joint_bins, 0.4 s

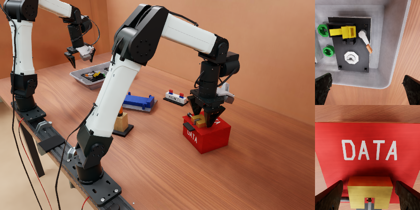R joints -12 119 96 -68 0 6, 383 -332 97, -2 0 -100, -32 -95 1, 70. L joints 22 105 81 -59 0 113, 333 389 119, 10 5 -99, -100 0 -10, 90. Camera -183 -695 521, 60 62 -50, 72 -70 0

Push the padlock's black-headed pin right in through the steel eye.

131 111 120 126 127 131 255 128 128 128 128 128 128 255
